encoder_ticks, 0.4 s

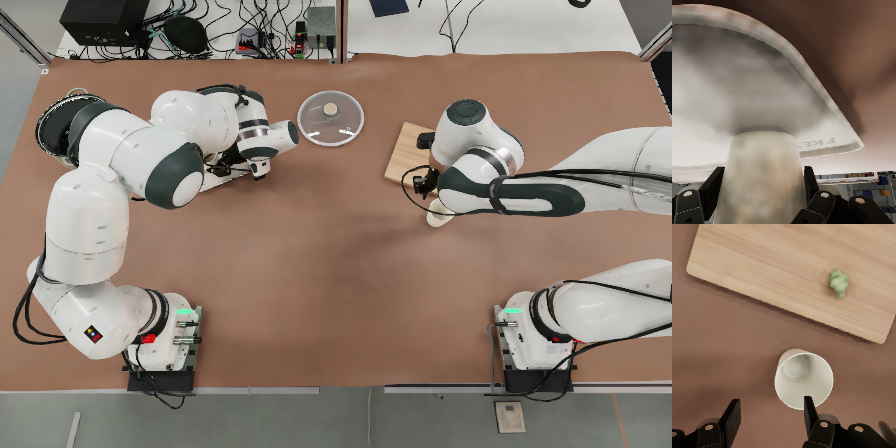R joints 19 -8 23 -146 -1 134 43, 318 -248 168, -1 -10 -100, 0 -100 10, 56. L joints -43 42 13 -110 44 109 33, 506 454 42, 3 86 -52, -100 7 5, 68. Camera -89 25 1037, 35 1 -94, 0 -100 -1
2269,1953,2314,386,2041,3576,2533,56,1562,2525,2196,796,2552,3290,2425,68

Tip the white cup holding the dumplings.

2269,1953,2314,386,2041,3576,2533,56,1559,2546,2212,809,2577,3296,2398,28
